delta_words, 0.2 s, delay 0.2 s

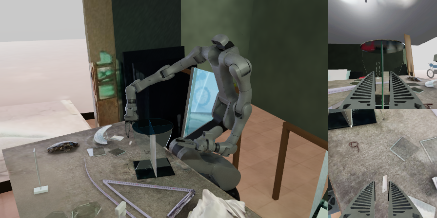R -236 906 1906, 2 93 -36, -100 1 -4, 39. L 92 795 1591, -93 -27 -24, -25 1 97, 39. Camera 959, 0 34 94, 100 0 0

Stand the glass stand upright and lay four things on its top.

R left 8 up 1 near 7 tipaway 1 cw 1 tipleft 1 open 1 L right 0 tipaway 0 open 1
